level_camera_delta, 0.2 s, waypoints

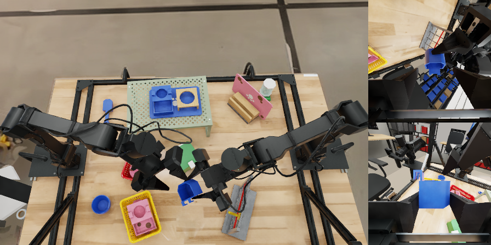R 10 795 153, -83 46 -33, -42 -12 90, 50. L -38 753 162, 70 61 -38, 71 -66 25, 73. Camera 1020, -1 90 43, 100 2 0

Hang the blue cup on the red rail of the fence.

R500500500500500500458 L506505496500500500501
